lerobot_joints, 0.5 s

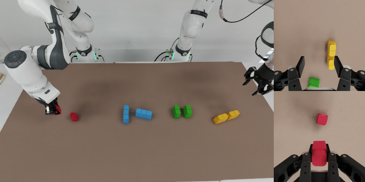R joints -16 14 15 -109 -5 124 -99, 615 -415 117, 1 -1 -100, 98 21 1, 31. L joints -101 -13 110 -108 13 113 -95, 556 587 193, 0 -1 -100, 97 24 0, 66. Camera 989 -29 791, -59 4 -81, 3 100 2
{"right_j1.pos": -15.6, "right_j2.pos": 13.9, "right_j3.pos": 15.3, "right_j4.pos": -109.3, "right_j5.pos": -5.3, "right_j6.pos": 124.4, "right_j7.pos": -99.4, "right_grip.pos": 35, "left_j1.pos": -100.9, "left_j2.pos": -12.5, "left_j3.pos": 110.3, "left_j4.pos": -108.3, "left_j5.pos": 12.5, "left_j6.pos": 113.0, "left_j7.pos": -95.4, "left_grip.pos": 75}

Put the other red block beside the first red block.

{"right_j1.pos": -9.5, "right_j2.pos": 15.0, "right_j3.pos": 17.3, "right_j4.pos": -107.7, "right_j5.pos": -5.2, "right_j6.pos": 123.1, "right_j7.pos": -84.1, "right_grip.pos": 0, "left_j1.pos": -100.9, "left_j2.pos": -12.5, "left_j3.pos": 110.3, "left_j4.pos": -108.3, "left_j5.pos": 12.5, "left_j6.pos": 113.0, "left_j7.pos": -95.4, "left_grip.pos": 75}
